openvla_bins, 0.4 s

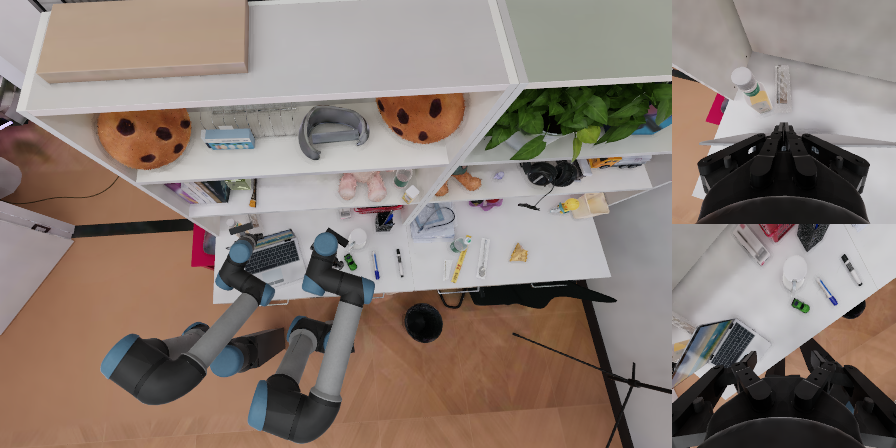R -36 140 1232, -2 28 96, 82 55 -14, 85. L -381 58 1376, -13 -15 98, 95 -29 9, 1. Camera 1553, 0 -28 -96

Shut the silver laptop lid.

128 128 128 128 128 128 255 144 180 128 99 136 126 0
